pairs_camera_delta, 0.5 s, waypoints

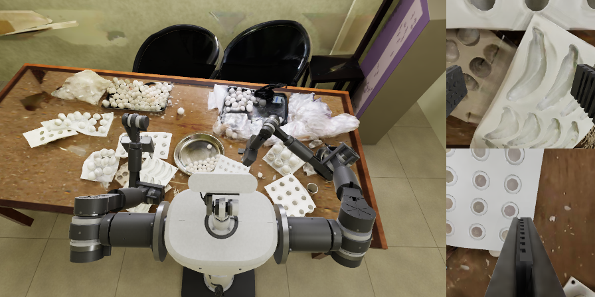R 111 58 1306, -28 46 85, 22 -83 52, 0. L -423 39 1298, -1 58 81, 100 3 -1, 80. Camera 1228, 2 -55 -84

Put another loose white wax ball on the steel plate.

R: position x=+99 y=+52 z=-4 rotation rx=-3.4 ry=+12.9 rz=+11.9 grip=+42 | L: position x=+0 y=+0 z=+0
